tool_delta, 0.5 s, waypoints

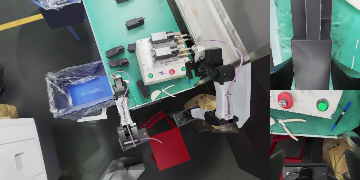R 346 805 251, -18 88 44, 91 -2 41, 87. L -103 1062 159, -15 92 36, 92 0 38, 50. Camera 1117, 0 99 16, 100 0 0

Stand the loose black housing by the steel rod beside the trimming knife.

R500500500 L533511471512507468458
